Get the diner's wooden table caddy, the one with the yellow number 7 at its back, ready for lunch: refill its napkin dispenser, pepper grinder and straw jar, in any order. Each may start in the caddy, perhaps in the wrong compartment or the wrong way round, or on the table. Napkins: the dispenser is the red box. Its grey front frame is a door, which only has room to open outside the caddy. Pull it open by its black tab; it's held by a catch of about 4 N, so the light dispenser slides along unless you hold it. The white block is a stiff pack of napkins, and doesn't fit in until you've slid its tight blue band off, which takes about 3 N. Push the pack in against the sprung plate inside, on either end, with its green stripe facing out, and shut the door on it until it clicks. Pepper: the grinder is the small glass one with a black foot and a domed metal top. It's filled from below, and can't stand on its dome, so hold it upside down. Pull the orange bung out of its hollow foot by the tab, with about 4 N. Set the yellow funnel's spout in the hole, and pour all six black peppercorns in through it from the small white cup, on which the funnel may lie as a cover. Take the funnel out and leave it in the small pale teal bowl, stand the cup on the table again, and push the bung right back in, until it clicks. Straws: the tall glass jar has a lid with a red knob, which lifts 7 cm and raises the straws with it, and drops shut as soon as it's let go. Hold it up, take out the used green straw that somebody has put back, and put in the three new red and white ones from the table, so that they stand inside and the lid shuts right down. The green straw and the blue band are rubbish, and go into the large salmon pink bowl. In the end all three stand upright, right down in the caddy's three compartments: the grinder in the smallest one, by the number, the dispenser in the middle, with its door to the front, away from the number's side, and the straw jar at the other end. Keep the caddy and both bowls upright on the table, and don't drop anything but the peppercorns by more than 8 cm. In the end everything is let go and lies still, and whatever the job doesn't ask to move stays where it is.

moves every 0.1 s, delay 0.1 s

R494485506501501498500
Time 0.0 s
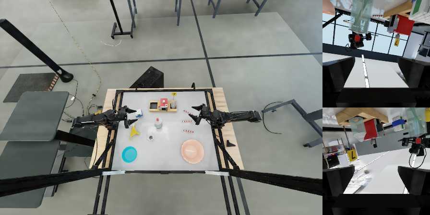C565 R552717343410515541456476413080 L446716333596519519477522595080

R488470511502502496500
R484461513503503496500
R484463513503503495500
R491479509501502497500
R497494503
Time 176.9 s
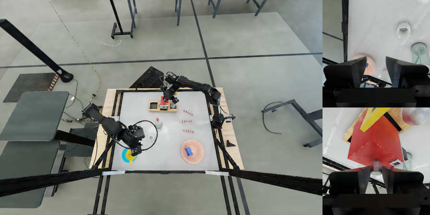C565 R501722367446579470565515425020 L463698277541590488472525593035

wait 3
R500501500501499501490
R499503500501499502490
R499505500501499502490
R499506499501498502490
R500505499
R500505499
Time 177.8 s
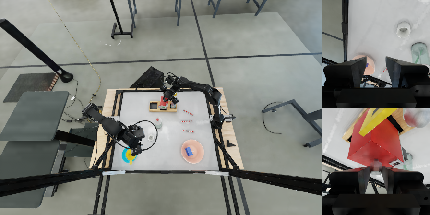C565 R500723367445577469566518427020 L463698277541590488472525593035

R500505500
R500505499
R500504499
R502504498
R503502497
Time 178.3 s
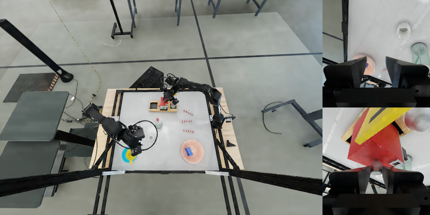C565 R501725367444577469566519427020 L463698277541590488472525593035

R503502496
R502501496
R502501496
R502501498
R500502500498500499490
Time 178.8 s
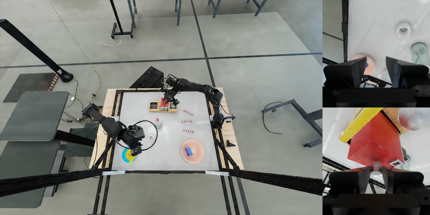C565 R502725365444577469566519427020 L463698277541590488472525593035

R499503502497500498490
R498503503497500498490
R498504503497500498490
R498504503497500498490
R498504503497500497490
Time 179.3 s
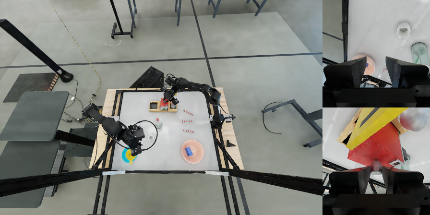C565 R501726366446577466566514426020 L463698277541590488472525593035

R498504502498500497490
R498505502498500498490
R498506502498500498490
R498506502498500498490
R500500500500500500490
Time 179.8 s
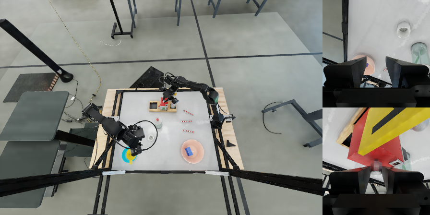C565 R500726367448577463566509426020 L463698277541590488472525593035

R500500500
R500503500
R500502500
R500498501
R500493500
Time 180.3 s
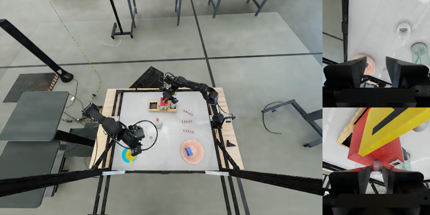C565 R500726367448577463566509426020 L463698277541590488472525593035

R500490500
R500490500
R500493500
hold
hold
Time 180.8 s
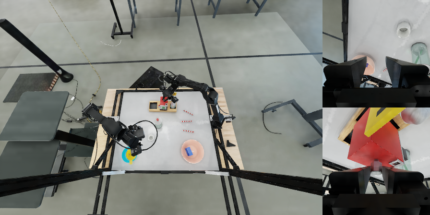C565 R500722367448577463566509426020 L463698277541590488472525593035

hold
R500500499503500501490
R500498498506500503490
R500497497507500504490
R500500498504500502490
R500503500
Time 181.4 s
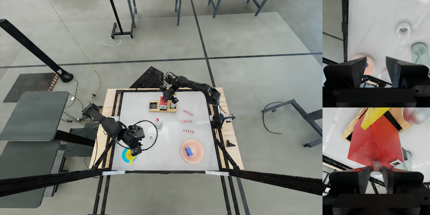C565 R500722366445578468566517427020 L463698277541590488472525593035

R500505501
R500505501
R500505501
R500505500
R500505500
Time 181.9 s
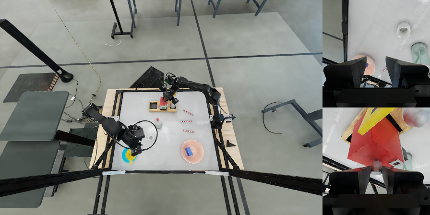C565 R500723367445578469566517427020 L463698277541590488472525593035

R500505500
R500505499
R500505499
R501503499
R502502497
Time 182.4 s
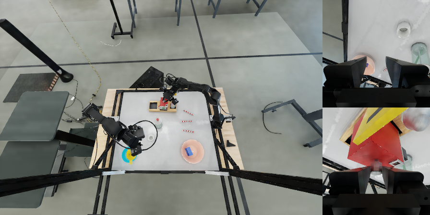C565 R500725367445578469566517427020 L463698277541590488472525593035

R503502496
R503502496
R503501497
R501500498
R500501500499500499490
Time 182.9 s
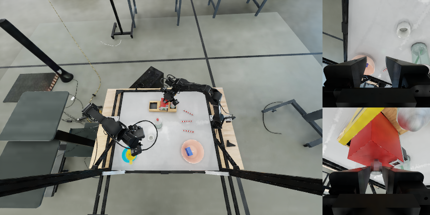C565 R501726365445578469566517427020 L463698277541590488472525593035

R499503502498500498490
R498503503497500498490
R498503502497500498490
R498503503497500497490
R497503503497500497490
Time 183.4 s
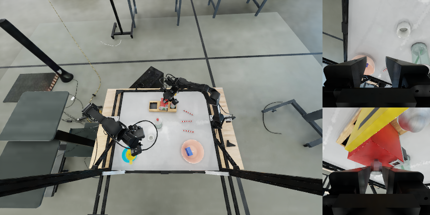C565 R500727366448578466566512426020 L463698277541590488472525593035

R498503502497500498490
R498503502497500499490
R498503502498500498490
R498504502498499498490
R498504503498500498490
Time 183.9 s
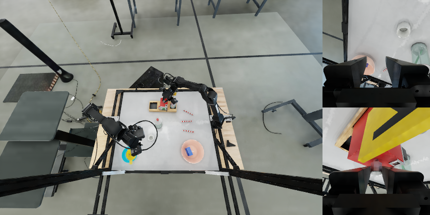C565 R499728367450579463566507425020 L463698277541590488472525593035

R498504503498500498490
R498504502498500498490
R498504503497500499490
R498503503
R499503502
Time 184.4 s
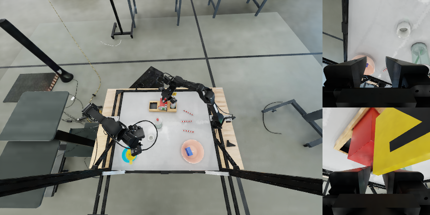C565 R498730368453578460567502425020 L463698277541590488472525593035

R499505501
R499505501
R500506500
R500504501
R500503500
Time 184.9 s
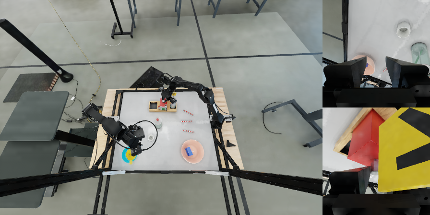C565 R498731369452578459566502425020 L463698277541590488472525593035

R500502500
R500502500
R500502500
R500502500
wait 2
R500501500500500499524
R500501500500500499524
R499501501500500500520
R500500500
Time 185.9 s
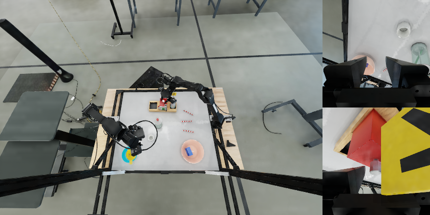C565 R498732369453578459567502425041 L463698277541590488472525593035

hold
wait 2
R500488499
R500475499
R500480500
R500493500
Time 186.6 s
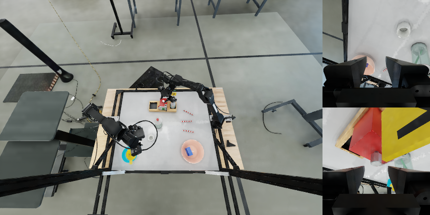C565 R498726369453578459567501425042 L463698277541590488472525593035

hold
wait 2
L500500501
L503501502500501498500
L508504504500502496500
L513506506499502495500
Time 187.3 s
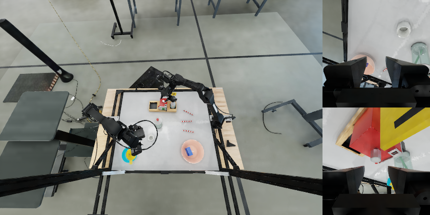C565 R498725369453578459567501425042 L464699278542590487473526593035

L516508509499502494500
L518510511499503493500
L519511513499503491500
L521511517499503489500
L521512520500503488500
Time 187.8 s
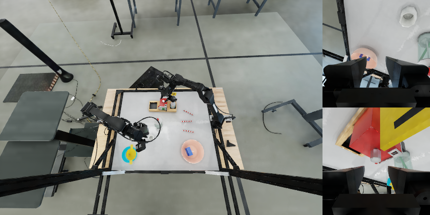C565 R498725369453578459567501425042 L473704283553583483481531593035

L520513523502504487500
L518512526503504486500
L516511528504503486500
L513510530504502485500
L510510532506502484500
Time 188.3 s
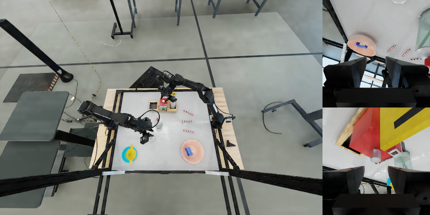C565 R498725369453578459567501425042 L481710296569570482493531595035

L506510533507502484500
L503508532508501485500
L499507531508500486500
L496506529509500487500
L494505526510500488500
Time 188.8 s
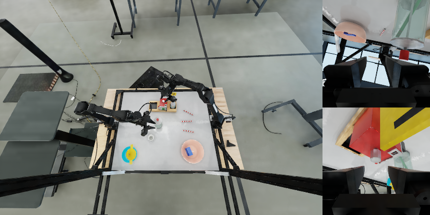C565 R498725369453578459567501425042 L483715312585551488502519598035

L492504524509500489500
L492503521508499490500
L492502518507499491500
L493501513507499493500
L494501510505499495500
